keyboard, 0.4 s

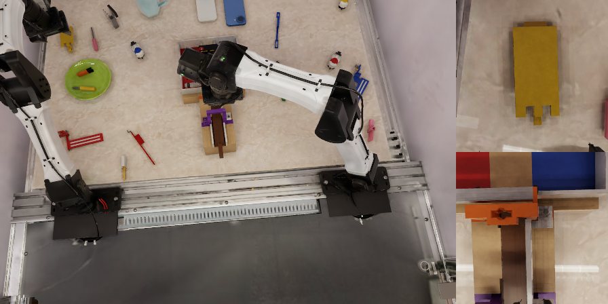R -20 778 387, -3 97 25, 99 0 12, 15. L -549 827 627, -6 98 20, 94 -1 34, 74. Camera 912, 0 96 28, 100 0 0

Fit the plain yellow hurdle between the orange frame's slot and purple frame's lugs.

R> x1 L> w1
